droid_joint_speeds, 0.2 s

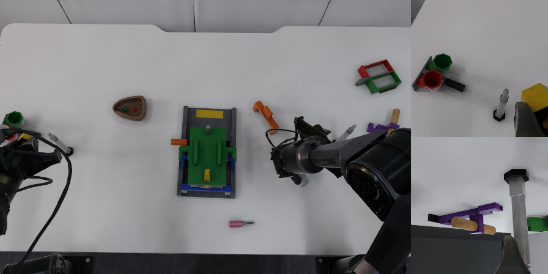R joints 34 111 -39 -75 59 -23, 304 -317 86, 41 -68 -61, 86 51 0, 39. L joints 13 41 -23 -7 23 7, 239 351 250, 78 14 -61, 19 -98 1, 25. Camera -1 1 858, 38 0 -92, -1 -100 0

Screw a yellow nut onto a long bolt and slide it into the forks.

[-0.10, 0.06, 0.01, -0.13, -0.05, 0.07, 0.61, 0.01, -0.01, 0.02, -0.03, 0.00, 0.04, 1.00]
